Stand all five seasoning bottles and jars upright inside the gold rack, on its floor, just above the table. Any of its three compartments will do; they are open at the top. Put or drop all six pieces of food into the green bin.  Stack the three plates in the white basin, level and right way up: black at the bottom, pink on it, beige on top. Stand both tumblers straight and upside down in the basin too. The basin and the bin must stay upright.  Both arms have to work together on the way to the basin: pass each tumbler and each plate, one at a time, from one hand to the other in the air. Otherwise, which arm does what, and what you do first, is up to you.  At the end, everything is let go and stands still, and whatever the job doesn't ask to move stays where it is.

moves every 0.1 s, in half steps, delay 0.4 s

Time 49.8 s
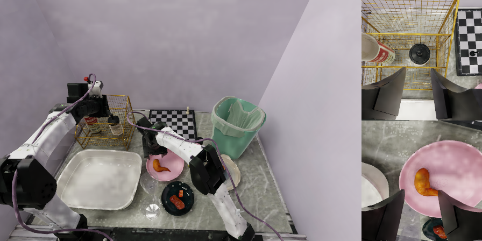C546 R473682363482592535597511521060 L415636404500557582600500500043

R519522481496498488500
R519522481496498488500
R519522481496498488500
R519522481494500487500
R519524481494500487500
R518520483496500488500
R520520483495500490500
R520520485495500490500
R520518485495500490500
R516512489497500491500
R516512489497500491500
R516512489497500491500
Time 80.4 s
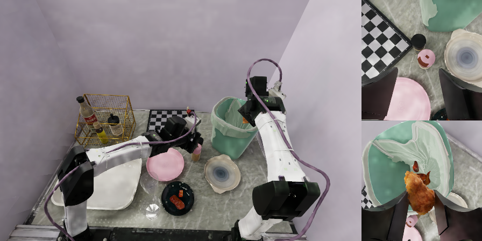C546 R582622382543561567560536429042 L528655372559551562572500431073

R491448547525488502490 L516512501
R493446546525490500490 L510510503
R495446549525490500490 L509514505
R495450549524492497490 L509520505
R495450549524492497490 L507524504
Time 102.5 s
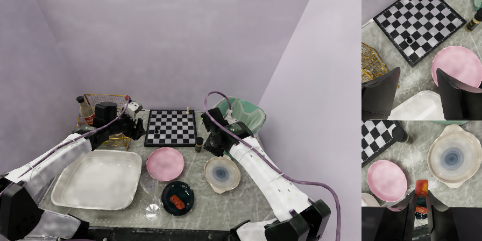C546 R540641351510579561584526452016 L469642379554549569577506436065

R530442537516498501490 L573522514497504501500
R533444540515498501490 L573522514496502501500
R543434548516500501490 L589520517497504501500
R535440541516500501490 L576520512
R533442540516498501490 L577526510496504501500
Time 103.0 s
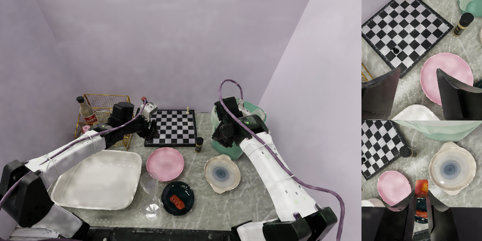C546 R546633356510575566583530453016 L483644380558549565572506431065

R537444542516498501490 L574526512496502501500
R546434553518500502490 L589526517494502500500
R538442544517500499490 L573526514
R538444546519500500490 L578530507494502500500
R541448547519500500490 L576534506494502500500
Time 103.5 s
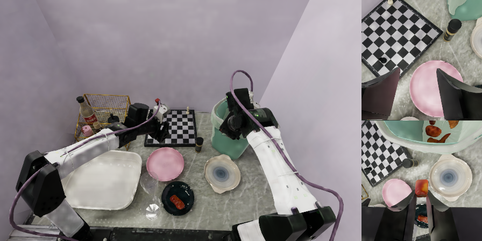C546 R553626362511572569581534452016 L496646381561550562570504428065

R552442559521502501490 L591532511494502500500
R544448552521502499490 L573532509
R542452558523500499490 L576538506
R544458565524500497490 L574542505
R554454579528502499490 L589540510497498501500
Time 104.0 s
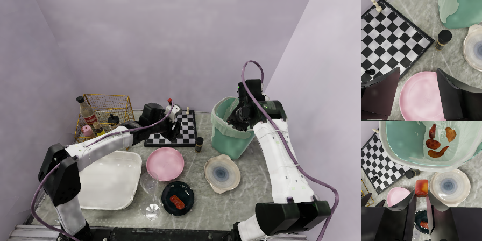C546 R562620370514569571578537449016 L510648383563550559568501426065

R548456571526502498490 L571540507
R537460573528502497490 L566548503496498505500
R527462572528502497490 L559544507496496505500
R528462575530502497490 L560538511
R527466572528502497490 L553542507496496505500
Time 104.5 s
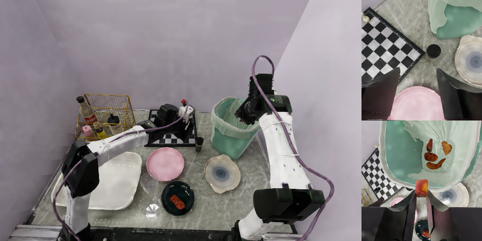C546 R572620379517567573574539446016 L526652383566549557566500425065

R527464566528504497490 L544548500496498507500
R519460551527502496490 L528544497496498507500
R515460545522500497490 L517544499496498507500
R515462543520500498490 L511544499496496507500
R515466543518500497490 L512546502498496508500
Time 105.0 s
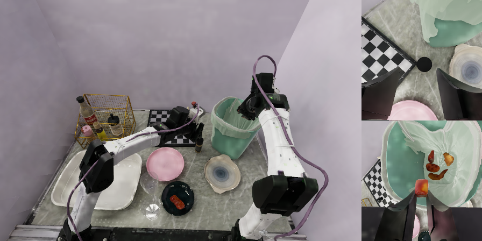C546 R576622387519563576573542447016 L536655385566548558566499425065

R515464543518500497490 L513550504498498508500
R512458540520500498490 L516550503498498506500
R512452542521500499490 L516548503
R511452537520500498490 L516538503
R513454532520500498490 L515534501
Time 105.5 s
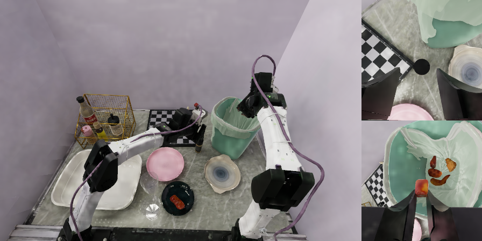C546 R576623392519562576573543447016 L537658386565549558567499426065

R511456525520500498490 L511534499
R510458520518500497490 L511536497498498506500
R510458520518500497490 L511536497498498506500
R510456520518500497490 L509538497498498506500
R510456520518500497490 L509536497498500506500
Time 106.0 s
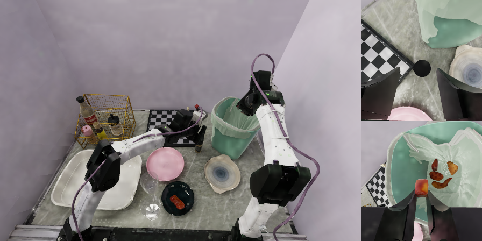C546 R577623395519561577573543447016 L538659386565548558567499426065

R510458520518500497490 L509538497496500505500
R510458520518500497490 L509538497496500507500
R511458518518500497490 L510538495496500507500
R510458520518500497490 L509538497496498507500
R510458520518500497490 L509536497498498508500
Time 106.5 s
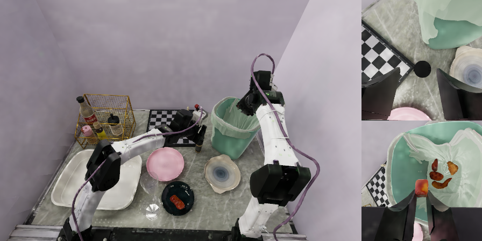C546 R577623395519561577573543447016 L538659387565548559567499426065

R510458520518500497490 L508534496498498508500
R511458518518500497490 L510534495498500506500
R510458520518500497490 L510534495496500505500
R509462518518500497490 L510534495498500506500
R508464515515500499490 L510534495498500506500
R506466515513500498490 L508534494498500508500
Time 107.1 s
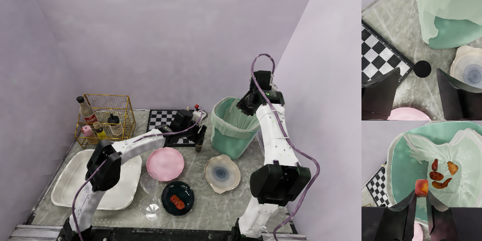C546 R577622395519561577573543447016 L538660387565548559567499426065

R506468513513500498490 L510534495496500507500
R506470513513500498490 L508534494496500507500
R506470513511500497490 L508534494496500507500
R507470511511500497490 L508534494498500508500
R507472511511500497490 L508534494498500508500
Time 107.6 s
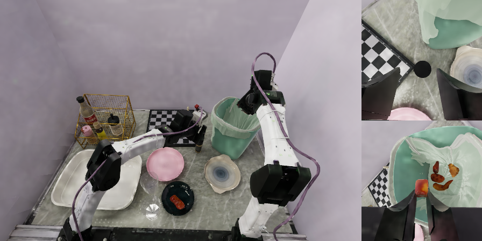C546 R577621396520559579573545448016 L538660387565548559567499426065

R507472511511500497490 L508534494498500508500
R507472511511500499490 L508534494496500507500
R507474511511500499490 L508534494496500507500
R507474511511500499490 L508532494498500506500
R505472510511498497490 L508524496
R505472510511498497490 L505520497
R505474510511498499490 L505520497
R505472510511500499490 L510540501498498506500
R505472510511500497490 L515560505499496508500
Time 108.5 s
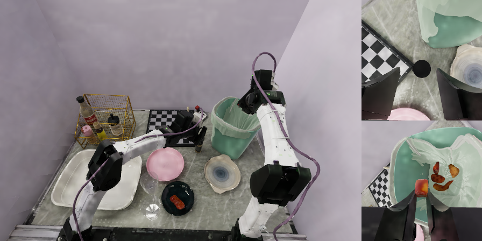C546 R577621396520559579573545448016 L538661387565549558567499426065

R507474511511500497490 L521576507499496508500
R507472511511500497490 L525584506499498508500
R507474511511500497490 L523568506500498506500
R505472510511500497490 L521548507
R507472511511500497490 L518528510
R507472511511500497490 L516516509
R507474511511500497490 L516512509
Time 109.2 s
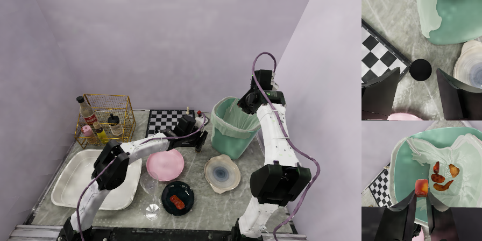C546 R577621396519559579573545449016 L540674387562553557568501426065

R507472511511500497490 L513514506
R507472511511500497530 L511514504502500501460
R507474511511500497530 L510514503502500501460
R507472511511500497528 L508512501502500501460
R507474511511500497500 L508512501502500501462
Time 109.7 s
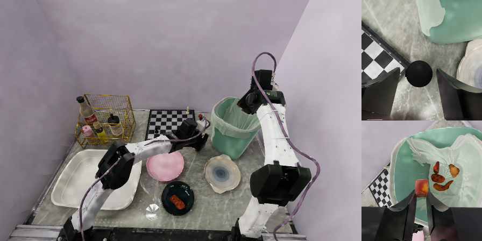C546 R577621396519559579573545449016 L541677388562553558568501427065

R507474511511500497500 L508512501502500501462
R507474511511500497500 L508512501502500501462
R505474510511500497500 L508512501
R489476488508490496500 L509482499504500499490
R471480465502482494500 L507452492505500497490
